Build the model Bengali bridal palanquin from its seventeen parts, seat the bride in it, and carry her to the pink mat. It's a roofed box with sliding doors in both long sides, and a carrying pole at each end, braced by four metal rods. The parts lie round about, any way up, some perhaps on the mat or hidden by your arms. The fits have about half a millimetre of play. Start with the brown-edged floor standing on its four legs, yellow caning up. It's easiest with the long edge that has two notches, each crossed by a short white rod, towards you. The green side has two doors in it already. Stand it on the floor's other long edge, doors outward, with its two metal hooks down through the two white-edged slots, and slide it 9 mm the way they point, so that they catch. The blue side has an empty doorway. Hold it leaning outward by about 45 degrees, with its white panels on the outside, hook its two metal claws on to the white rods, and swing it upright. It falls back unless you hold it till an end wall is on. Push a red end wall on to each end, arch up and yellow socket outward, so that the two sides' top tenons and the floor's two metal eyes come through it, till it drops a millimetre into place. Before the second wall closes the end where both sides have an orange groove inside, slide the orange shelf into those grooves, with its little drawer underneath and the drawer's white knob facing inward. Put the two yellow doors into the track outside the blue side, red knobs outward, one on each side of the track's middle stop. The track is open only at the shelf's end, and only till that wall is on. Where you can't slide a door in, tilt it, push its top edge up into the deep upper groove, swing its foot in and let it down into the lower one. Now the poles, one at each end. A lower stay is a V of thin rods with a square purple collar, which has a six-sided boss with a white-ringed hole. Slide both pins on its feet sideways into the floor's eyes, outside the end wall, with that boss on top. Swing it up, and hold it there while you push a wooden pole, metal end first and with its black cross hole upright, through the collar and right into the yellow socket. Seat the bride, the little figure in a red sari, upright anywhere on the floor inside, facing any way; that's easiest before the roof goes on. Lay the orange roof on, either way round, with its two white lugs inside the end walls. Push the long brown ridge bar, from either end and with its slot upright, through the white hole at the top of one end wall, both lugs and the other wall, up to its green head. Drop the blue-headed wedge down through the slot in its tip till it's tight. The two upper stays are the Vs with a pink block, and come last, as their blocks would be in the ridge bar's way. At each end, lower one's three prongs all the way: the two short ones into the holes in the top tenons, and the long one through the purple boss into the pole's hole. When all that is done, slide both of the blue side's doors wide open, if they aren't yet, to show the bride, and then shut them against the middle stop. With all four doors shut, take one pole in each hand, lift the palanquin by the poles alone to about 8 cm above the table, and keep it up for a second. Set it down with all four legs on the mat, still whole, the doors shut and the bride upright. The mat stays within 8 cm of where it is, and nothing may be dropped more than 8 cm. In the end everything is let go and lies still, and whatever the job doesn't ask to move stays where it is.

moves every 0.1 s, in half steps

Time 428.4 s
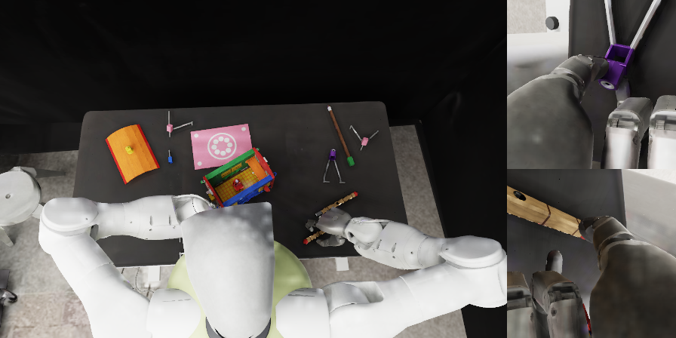C571 R559796295476596484551499414032e620684261 L470799290472588461558548566015e396704285

R498506498
R498504498
R498506500
R498506500
R498506500
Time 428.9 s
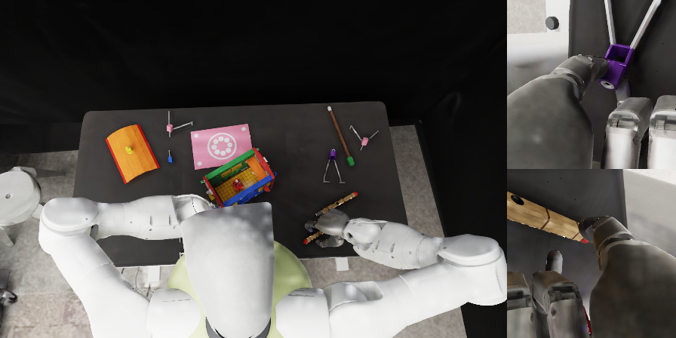C571 R559797295476596484551499414032e620685262 L470799290472588461558548566015e396704285

R498508500
R498508498502500502500
R496506497
R498506500
R498506500
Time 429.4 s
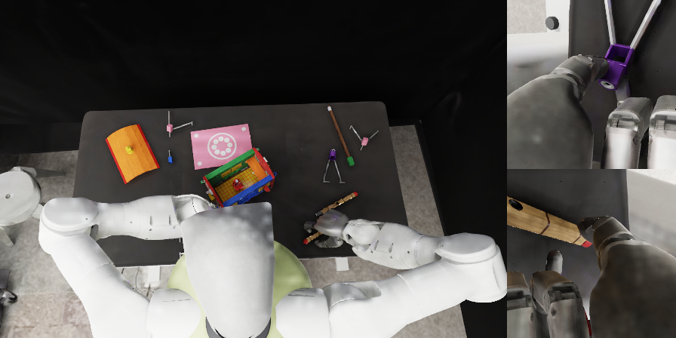C571 R558799294475596485551500414032e619686263 L470799290472588461558548566015e396704285

R498508500
R498508500
R498506498
R498506500
R498506500
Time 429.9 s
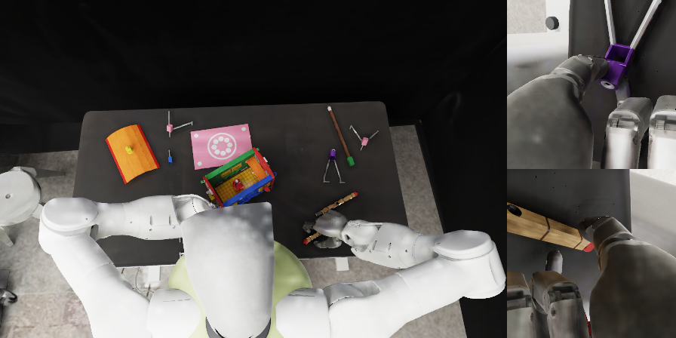C571 R558801294475596485551500414032e619688265 L470799290472588461558548566015e396704285

R498506500
R498506500
R498506500
R498506500
R498504500500500500487
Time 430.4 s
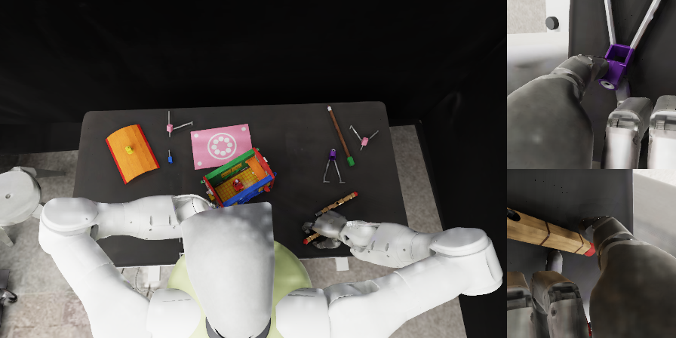C571 R557802294475596485551500414028e618688267 L470799290472588461558548566015e396704285

R500502500500500500487
hold
hold
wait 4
R500502500
R500502500500500500482
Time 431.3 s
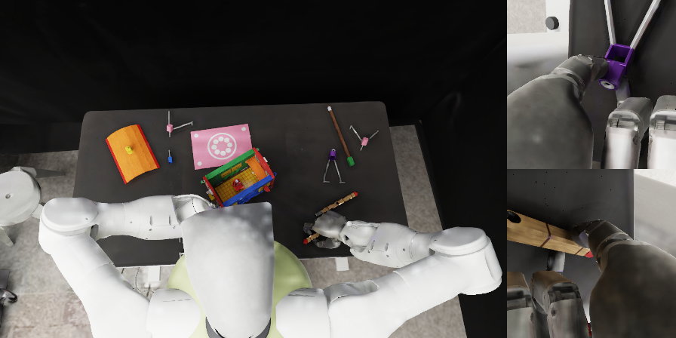C571 R557803294475596485551500414015e618689267 L470799290472588461558548566015e396704285

R500502500500500500482
R500500500500500500490
R500500500500500500490
R500502498500500498490
hold
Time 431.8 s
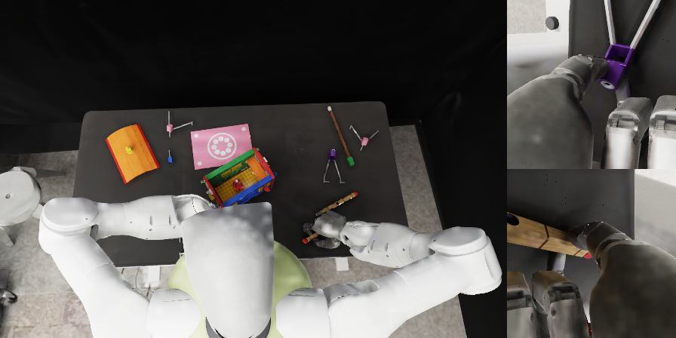C571 R557803294476596486551500414013e618688267 L470799290472588461558548566015e395703285

hold
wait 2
R498474500 L500476500
R498450502 L500450500
R492458511497506506490 L487468502496498499490
R489476514492510511490 L475494502491498496490
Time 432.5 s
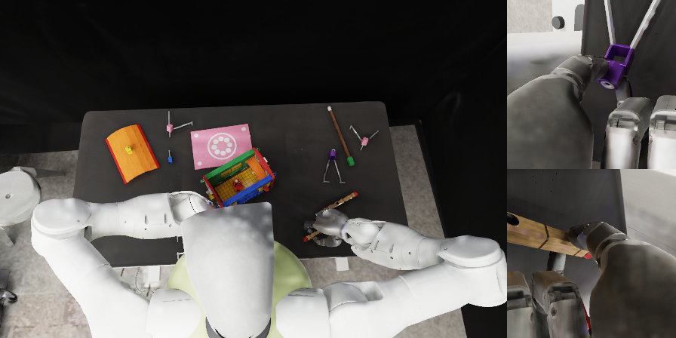C571 R556796295473595483549499413013e620685261 L468793289473587458558549565015e393700283

R488482512492510511490 L469500503491498496490
R488482512492510509490 L471500501491496496490
R490486508495506507490 L480500500492498497490
R492488509495506507490 L485490505494502499490
R492488511492508509490 L486482510
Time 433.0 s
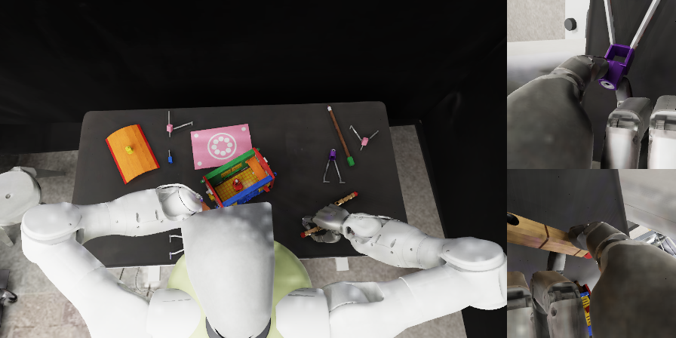C571 R554792297464591479543496410013e620685260 L462791290476584452559552562015e390698280

R490488512492508509490 L486478512498502500490
R490490510492510509490 L486478510496504499490
R490490510492510509490 L484478509496504501490
R493492507495504505490 L491486506
R495494505497504504490 L497484504
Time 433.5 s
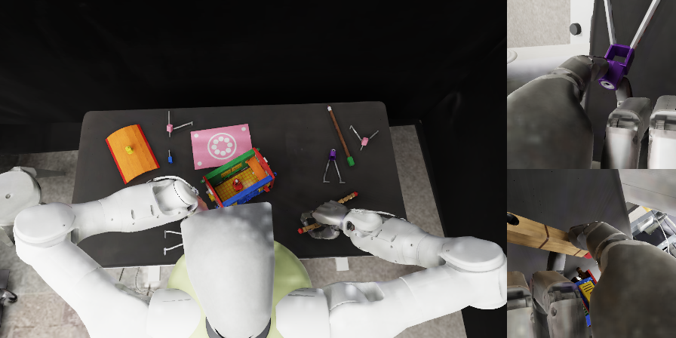C571 R552790299457587476537493407013e620686260 L459786292474583451560554559015e388695278

R493494507495506505490 L500476500
R493492507495506505490 L500472500
R493492507495506505490 L498472500e498474498
R493492507495506505490 L500472500e498472498
R495492507495506505490 L500470502
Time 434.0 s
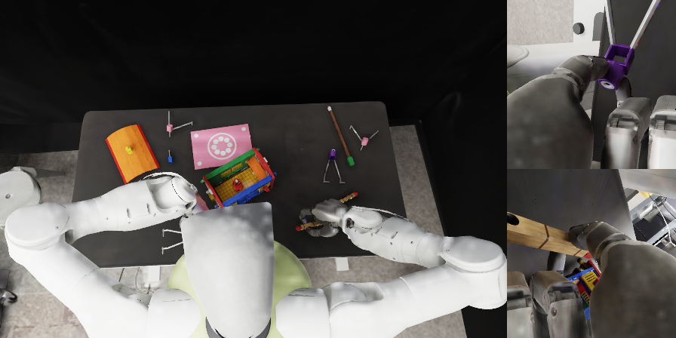C571 R550788301452584474532490406013e620686260 L459779292474583451560554559015e388690277

R492492509495506507490 L500472502
R493494507497504506490 L500476500
R495494505497504506490 L502476500
R495492507495506505490 L502472502e502474498
R493492507495506505490 L501472504e502470498
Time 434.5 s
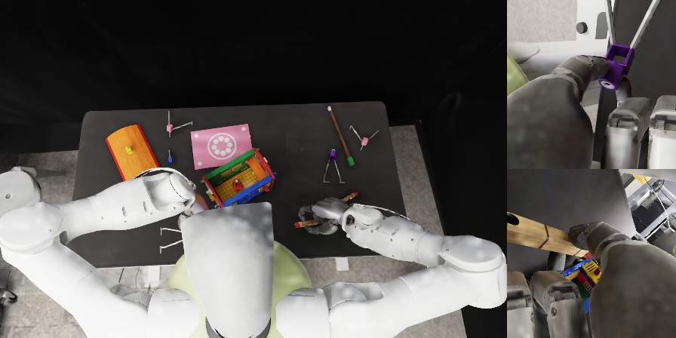C571 R548786302447580473529488405013e620687261 L459773292474583450560554559015e387687276

R492492509495506505490 L503472505
R493492507495506505490 L504472503500500498490
R493492507495506505490 L504472503
R493492507495506507490 L502472502
R495494507495504505490 L502476502e504470499
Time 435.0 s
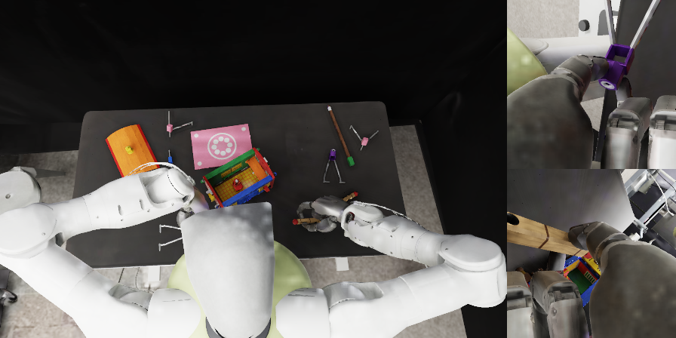C571 R546784304440575472524484404013e620687261 L460765293475583451560553559015e387683275

R495494507495504505490 L507480507502498498490e508466501
R493492507495506505490 L510478514
R493492507495506505490 L510478514502498498490
R493492507495506505490 L512478512503498496490
R493492507495506505490 L512478512
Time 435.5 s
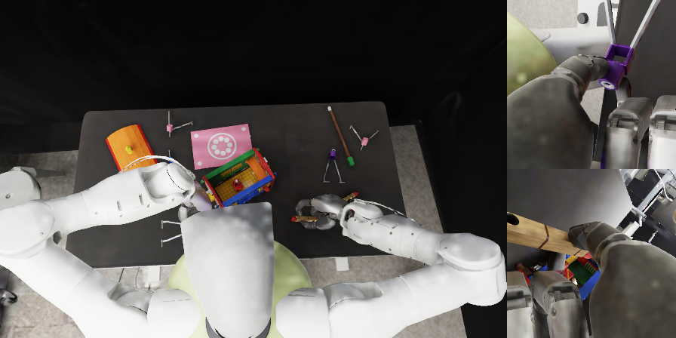C571 R545782306435571472520480404013e620687262 L463759296478585452560551562015e388677275

R493492507495506505490 L512478514500498498490e511472504
R493492507495506505490 L512478514501496496490e512468502
R495494507495506505490 L508480512
R495494507495504505490 L510484512502498498490
R493492507495504505490 L516486515503498496490
